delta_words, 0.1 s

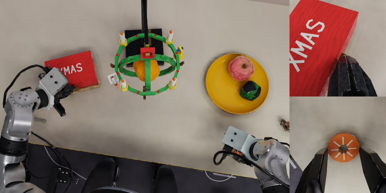R 272 813 39, -16 98 9, 50 0 87, 39. L -207 759 209, 55 71 44, 65 -3 -76, 0. Camera 828, 0 97 24, 100 0 0

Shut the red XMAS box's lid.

R close 39 L left 6 down 7 near 1 cw 2 tipleft 1
